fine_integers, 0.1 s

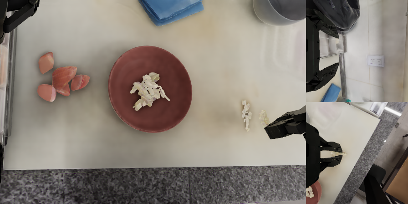R 213 -325 62, -2 0 -100, -46 89 1, 12. L 487 231 188, 95 -13 -28, -14 -99 -2, 95. Camera 147 193 716, 17 -35 -92, -6 -94 34
21295,-32542,6202,7332,-30405,-118,1165,48723,23089,18845,24512,-1852,18392,9460

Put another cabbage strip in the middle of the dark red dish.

21757,-32789,8799,7369,-30534,39,0,48723,23089,18845,24512,-1852,18392,9460
